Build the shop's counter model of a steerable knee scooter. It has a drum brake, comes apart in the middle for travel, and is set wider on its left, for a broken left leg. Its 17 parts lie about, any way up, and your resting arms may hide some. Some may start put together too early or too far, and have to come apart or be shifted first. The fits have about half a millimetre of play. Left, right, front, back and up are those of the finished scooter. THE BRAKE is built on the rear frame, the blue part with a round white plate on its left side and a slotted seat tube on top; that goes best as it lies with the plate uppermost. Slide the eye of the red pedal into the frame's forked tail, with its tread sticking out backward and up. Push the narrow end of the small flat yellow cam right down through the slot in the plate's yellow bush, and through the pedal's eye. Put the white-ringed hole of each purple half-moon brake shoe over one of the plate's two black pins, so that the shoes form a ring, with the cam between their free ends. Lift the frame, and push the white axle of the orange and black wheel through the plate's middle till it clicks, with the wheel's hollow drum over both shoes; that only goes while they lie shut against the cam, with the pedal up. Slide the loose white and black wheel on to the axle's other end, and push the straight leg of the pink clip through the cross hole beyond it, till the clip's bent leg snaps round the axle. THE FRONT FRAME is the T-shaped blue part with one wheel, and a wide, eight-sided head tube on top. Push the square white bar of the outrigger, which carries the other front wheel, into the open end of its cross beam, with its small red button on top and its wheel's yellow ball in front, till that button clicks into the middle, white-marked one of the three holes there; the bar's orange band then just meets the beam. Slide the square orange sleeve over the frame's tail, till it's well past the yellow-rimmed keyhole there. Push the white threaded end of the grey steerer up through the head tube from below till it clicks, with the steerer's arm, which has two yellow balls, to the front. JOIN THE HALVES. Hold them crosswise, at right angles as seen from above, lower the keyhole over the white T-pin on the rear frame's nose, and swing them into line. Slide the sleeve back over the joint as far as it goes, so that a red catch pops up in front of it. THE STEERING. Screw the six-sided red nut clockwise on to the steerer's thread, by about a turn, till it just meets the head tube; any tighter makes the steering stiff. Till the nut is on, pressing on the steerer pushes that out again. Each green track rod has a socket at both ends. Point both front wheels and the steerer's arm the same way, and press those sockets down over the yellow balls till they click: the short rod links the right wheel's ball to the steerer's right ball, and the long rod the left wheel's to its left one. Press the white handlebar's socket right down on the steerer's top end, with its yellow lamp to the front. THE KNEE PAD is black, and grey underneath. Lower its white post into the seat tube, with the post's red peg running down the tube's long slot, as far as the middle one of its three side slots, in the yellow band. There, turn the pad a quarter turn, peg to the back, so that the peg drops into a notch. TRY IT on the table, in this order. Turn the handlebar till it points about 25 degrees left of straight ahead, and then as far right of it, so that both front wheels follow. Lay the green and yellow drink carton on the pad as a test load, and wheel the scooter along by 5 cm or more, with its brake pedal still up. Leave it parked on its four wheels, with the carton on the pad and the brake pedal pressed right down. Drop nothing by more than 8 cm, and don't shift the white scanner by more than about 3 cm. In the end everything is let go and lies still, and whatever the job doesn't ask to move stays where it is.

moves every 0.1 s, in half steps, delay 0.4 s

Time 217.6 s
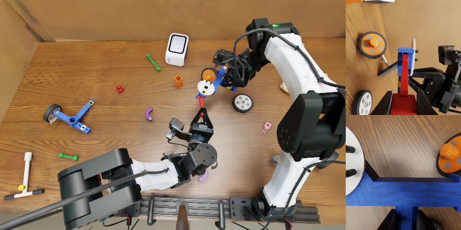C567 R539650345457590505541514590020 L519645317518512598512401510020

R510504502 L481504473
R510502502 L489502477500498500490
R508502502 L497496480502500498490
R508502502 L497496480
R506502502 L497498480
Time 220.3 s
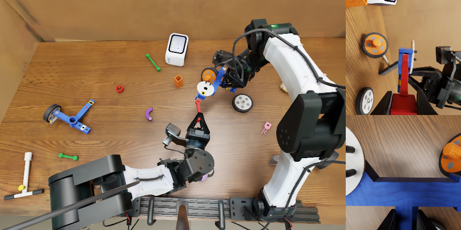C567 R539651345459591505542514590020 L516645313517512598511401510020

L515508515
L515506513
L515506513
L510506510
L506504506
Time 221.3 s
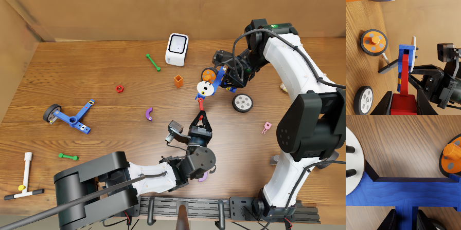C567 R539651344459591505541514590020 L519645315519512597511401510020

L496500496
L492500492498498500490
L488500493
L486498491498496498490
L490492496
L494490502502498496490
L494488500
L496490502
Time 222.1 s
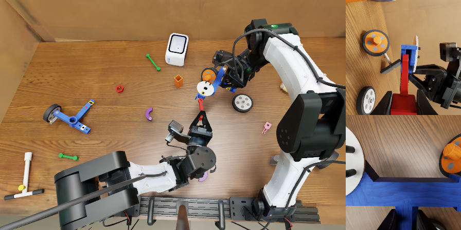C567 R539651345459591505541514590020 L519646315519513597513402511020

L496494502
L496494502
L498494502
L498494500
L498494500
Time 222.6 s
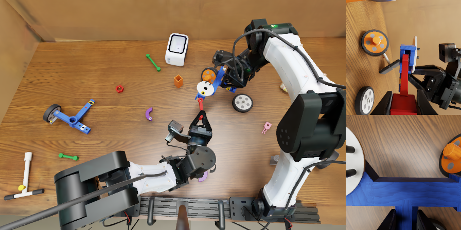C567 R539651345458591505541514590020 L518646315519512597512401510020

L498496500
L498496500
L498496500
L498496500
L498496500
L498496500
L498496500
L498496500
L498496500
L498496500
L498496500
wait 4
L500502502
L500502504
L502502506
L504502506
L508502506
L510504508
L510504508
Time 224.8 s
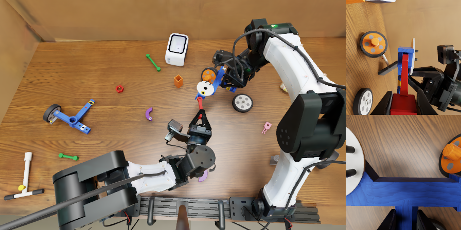C567 R539651345458591505541514590020 L518645316518512598512401510020

L512506507
L512508507
R502504498 L512508505
R502504496 L512508505
R502504496 L512508505
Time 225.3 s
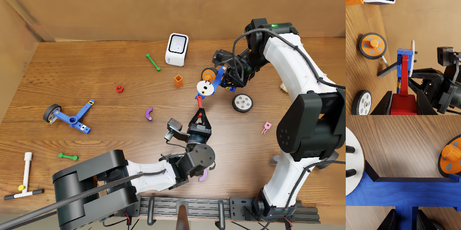C567 R539650345458591505542514590020 L518645317517512598511401510020

R502504496 L512508505
R502504494 L512508503
R500504494 L508506500
R500504494 L506504498
R502504496 L504504498
R502504496 L502504498
R502504496 L502504498
R500504496 L500504498
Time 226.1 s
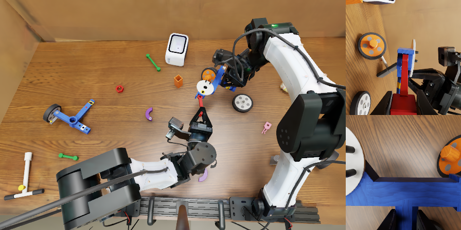C567 R539650345458591506542514590020 L519645318517512598511401510020

R502502496
hold
hold
hold
hold
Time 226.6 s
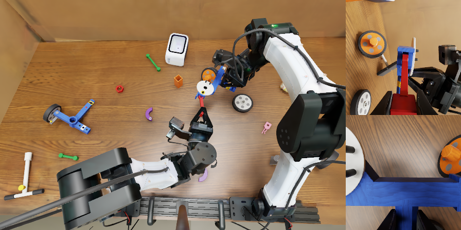C567 R539650345458591505541514590020 L519645318518512598511401510020

L500502504
L502502508
L505502512
L507502516500500502490
L503502516
L503502514
L503502514
L503500512
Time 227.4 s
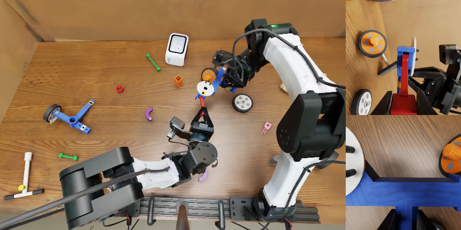C567 R539651345459591505541514590020 L520646319518512598512401510020

L500500510
L498500508
L498500506
L498500506
L498500506
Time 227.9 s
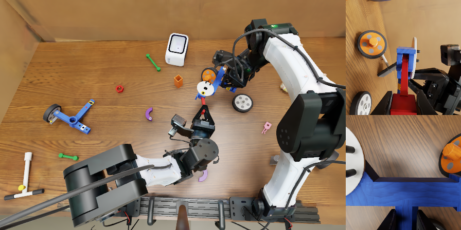C567 R539651345459591505541514590020 L521646320518512598513401510020

L498500504
L498500504
L498500504
L498500502
L500500500
L500500500500500500527
L500500500500502500527
L500500498500502500519
L504502494
L504502492
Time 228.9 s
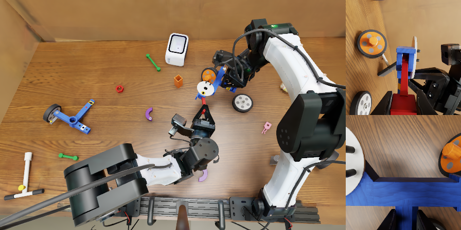C567 R539651345459591505542514590020 L521646321518512598513401510027

L504502492
L491502486498500502500
L479502483498496502500
L473500475
L472494467
L474486467
L476484469
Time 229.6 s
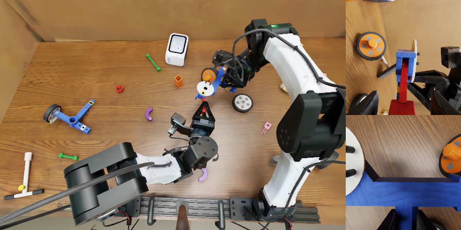C567 R539651345458591505541514590020 L520647321518513598514402511046

L479486473502496496500
L481486473
L481488479
L483488479502498494500
L485488479
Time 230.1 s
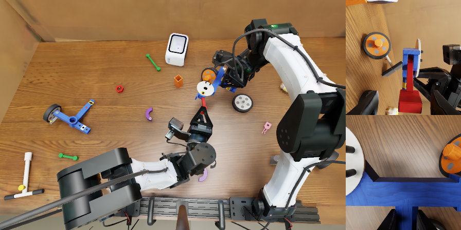C567 R539651345458591505541514590020 L518647316518514597515402511046

L487488479
L487486485502498494500
L483488489
L484490491
L486488493
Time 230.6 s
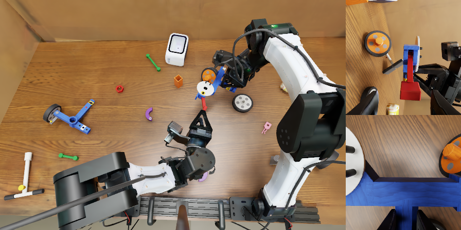C567 R539651345458591505541514590020 L518647313520513597515402510046

L486488493
L486488493502496496500
L490490494
L494496496
L494500498
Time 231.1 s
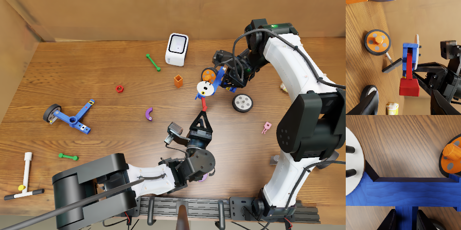C567 R539651345458591505541514590020 L518646313520513597515402510046

hold
hold
hold
hold
R500500500502490498490
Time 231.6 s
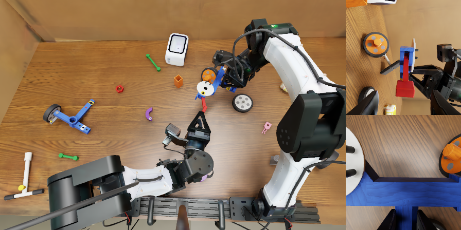C567 R539651345458591505541514590020 L516645312518512598513401510046

R500500500504480496490
R500500504508458492490
R503502512513442487490
R505514518517426483490
R505534514515416477490
R492548506513418477490
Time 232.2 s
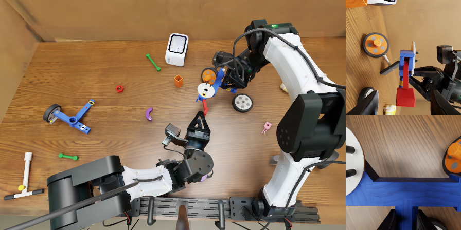C567 R539649342459591501535514593020 L516645312518512598513401510046

R482554505513424477490
R456570492507446482490
R433586485503466486490
R418606470496482490490
R414606458492494490490
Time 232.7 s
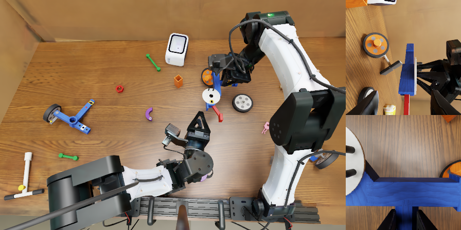C567 R537648343467594496490501599020 L516645312518512598513401510046

R412598460492502490490
R412592460492508490490
R426598466492510492490
R442612469490510490490
R475610475487510489490
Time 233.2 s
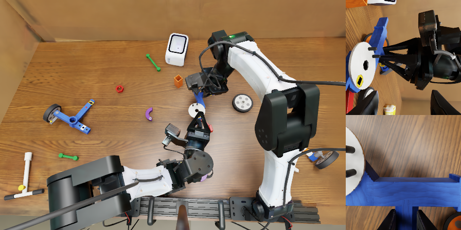C567 R518664339471595493471498596020 L516645312518512598513401510046

R497606480487510489490
R511582483487510489490
R513560487489508488490
R512548491491506488490
R512546491492504490490
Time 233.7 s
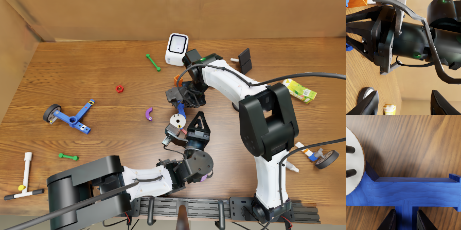C567 R504676335470595495472496596020 L516645312518512598513401510046

R512546491492504490490
R510546492492504490490
R510538494494504490490
R506522496498502494490
R502508498
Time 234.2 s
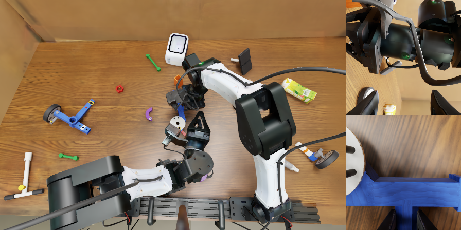C567 R505679335471595494473498596020 L516645312518512598513401510046

R502506496
R502504496
R502504494
R502502498
R500500500
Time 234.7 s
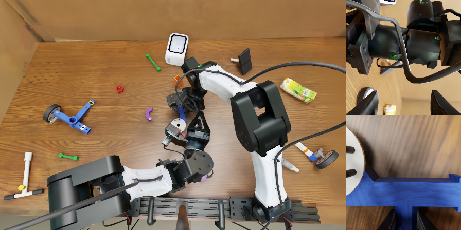C567 R506683334473596492475501597020 L516645312518512598513401510046

R500500500500500500527
R500500500500500500527
R500500500500500500521
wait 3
R499474514506498504500
R497450524512498505500
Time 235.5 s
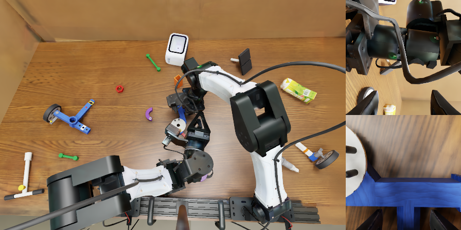C567 R506684334474596492475501597045 L516645312518512598513401510046

R499440524512498505500
R501432526512498505500
R503426524510498506500
R505424524510498506500
R507434522510498506500
R507444522510500506500
R505450522510500506500
R501450524512500505500
R499452528512500507500
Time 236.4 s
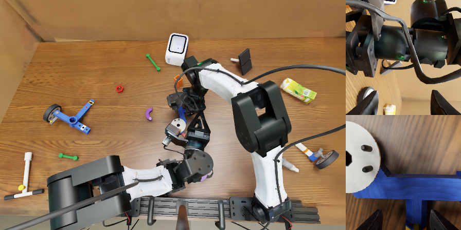C567 R507680332476596488475506597045 L516645312518512598513401510046

R499452528514500507500
R499452528514500507500
R501452526512500507500
R499456524512498505500
R499470516508498504500
R498490504
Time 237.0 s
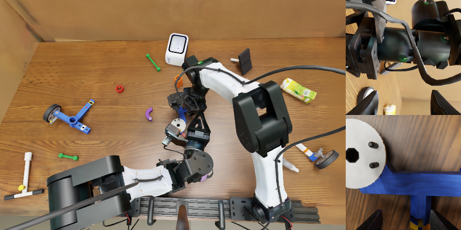C567 R508679332476596487475506597045 L516645312518512598513401510046

hold
R500504498
R500504498
R500504498
R500504500
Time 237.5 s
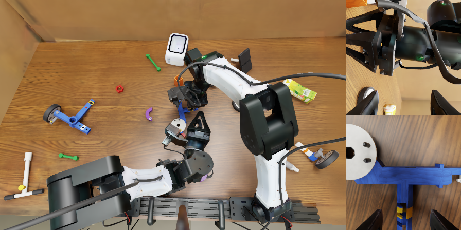C567 R507673335473596493474500597045 L516645312518512598513401510046

R500504500
R500504500
R500504500
R500504500
R500504500
R500504500
R500504500
R500504500
R500504498
R500504498
R500506498
R500504498 L500502496500508506500
R500504498 L500506492501516512500
R500504498 L497512484503534530500
R500504498 L497520480504548544500
R500504498 L497524476507560556500
R500504498 L501526474509568560500
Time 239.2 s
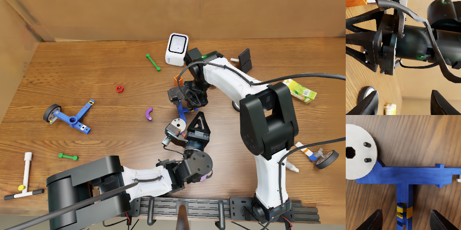C567 R508673335473596493474500597045 L516645311521512597515402509046

R500504498 L507530470509574564500
R500504498 L510534463509578566500
R500504498 L510530459509580564500
L510526457509580560500
L510524455511582558500
